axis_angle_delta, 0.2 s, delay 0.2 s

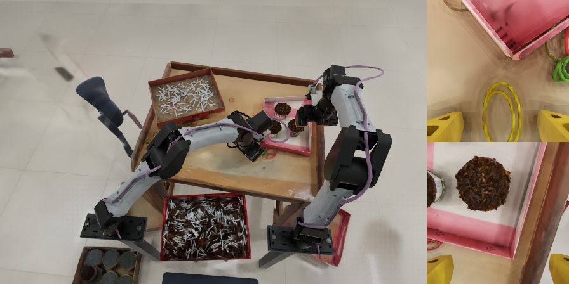R 374 -353 141, 19 2 -98, 9 -100 0, 72. L 325 -146 13, 23 -23 -94, -70 -71 0, 55. Camera -177 -38 881, 52 4 -85, 7 -100 0

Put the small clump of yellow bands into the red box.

right position: 0.0 0.0 0.0; rotation: 0.03 -0.40 0.92 0.1; gripper: 7.2
left position: -0.2 0.2 -0.5; rotation: 0.78 0.62 -0.04 0.7; gripper: 1.9
